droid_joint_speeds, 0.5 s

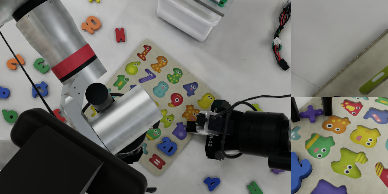R joints -52 -44 58 -61 56 -66 -26, 272 -92 20, -31 76 -56, 92 38 0, 0. L joints -83 30 -98 -108 -129 -70 31, 180 22 18, 1 0 -100, 79 61 0, 35. Camera 148 -45 826, 15 10 -98, 54 -84 0

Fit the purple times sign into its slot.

[0.00, -0.04, 0.00, -0.09, 0.01, 0.02, 0.06, 1.00, -0.02, 0.02, 0.01, -0.04, 0.02, -0.02, -0.02, 0.55]
